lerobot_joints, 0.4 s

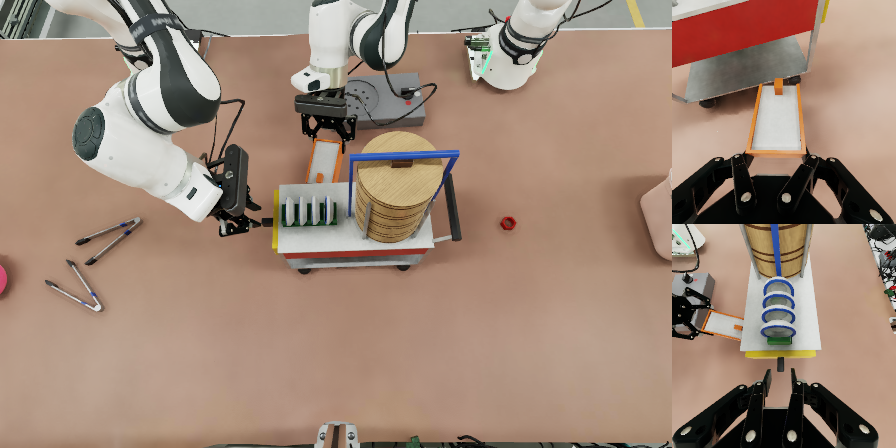R joints 38 16 -11 -113 37 134 -89, 538 -161 207, -2 42 -91, 100 4 0, 36. L joints -125 45 53 -126 -16 161 -54, 292 -9 72, 49 -3 -87, -21 -97 -9, 75. Camera 829 27 933, -35 -2 -94, 0 100 -2
{"right_j1.pos": 37.8, "right_j2.pos": 15.8, "right_j3.pos": -11.0, "right_j4.pos": -113.2, "right_j5.pos": 37.5, "right_j6.pos": 134.3, "right_j7.pos": -89.4, "right_grip.pos": 40, "left_j1.pos": -124.7, "left_j2.pos": 45.0, "left_j3.pos": 53.5, "left_j4.pos": -125.6, "left_j5.pos": -16.0, "left_j6.pos": 161.1, "left_j7.pos": -54.0, "left_grip.pos": 84}

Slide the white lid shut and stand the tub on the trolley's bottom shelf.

{"right_j1.pos": 37.6, "right_j2.pos": 15.7, "right_j3.pos": -10.9, "right_j4.pos": -113.3, "right_j5.pos": 37.3, "right_j6.pos": 134.3, "right_j7.pos": -88.9, "right_grip.pos": 40, "left_j1.pos": -128.3, "left_j2.pos": 52.8, "left_j3.pos": 57.8, "left_j4.pos": -122.8, "left_j5.pos": -18.1, "left_j6.pos": 160.2, "left_j7.pos": -64.7, "left_grip.pos": 39}
